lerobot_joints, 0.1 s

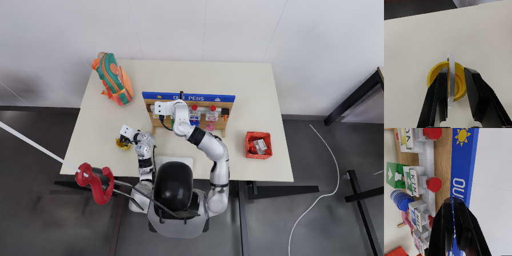R joints -137 -25 80 32 21 57 62, 387 34 328, 69 18 -71, 71 2 70, 0. L joints -45 7 19 -6 -36 45 92, 321 311 102, 25 83 -50, 96 -28 0, 17. Camera -107 -45 1069, 46 1 -89, 4 -100 1
{"right_j1.pos": -136.9, "right_j2.pos": -25.0, "right_j3.pos": 79.7, "right_j4.pos": 32.0, "right_j5.pos": 21.1, "right_j6.pos": 57.3, "right_j7.pos": 62.0, "right_grip.pos": 0, "left_j1.pos": -44.7, "left_j2.pos": 7.4, "left_j3.pos": 18.6, "left_j4.pos": -6.0, "left_j5.pos": -35.7, "left_j6.pos": 44.7, "left_j7.pos": 91.8, "left_grip.pos": 21}

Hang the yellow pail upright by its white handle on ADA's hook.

{"right_j1.pos": -136.9, "right_j2.pos": -25.0, "right_j3.pos": 79.7, "right_j4.pos": 32.0, "right_j5.pos": 21.1, "right_j6.pos": 57.3, "right_j7.pos": 62.0, "right_grip.pos": 0, "left_j1.pos": -45.5, "left_j2.pos": 5.0, "left_j3.pos": 19.2, "left_j4.pos": -8.1, "left_j5.pos": -33.8, "left_j6.pos": 47.1, "left_j7.pos": 91.9, "left_grip.pos": 21}
